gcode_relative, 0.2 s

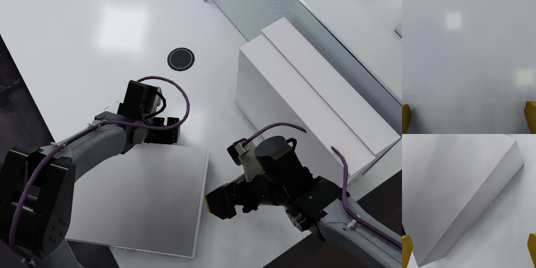R 247 32 112, 10 73 -67, 60 -58 -55, 93. L 408 240 14, 43 1 -90, 1 -100 0, 93. Camera 57 0 901, 36 12 -93, 14 -99 -8

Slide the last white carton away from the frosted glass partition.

T2 G91 G1 X9.2 Y4.2 Z15.5 A-0.3 B-1.6 C0.0 S93.0
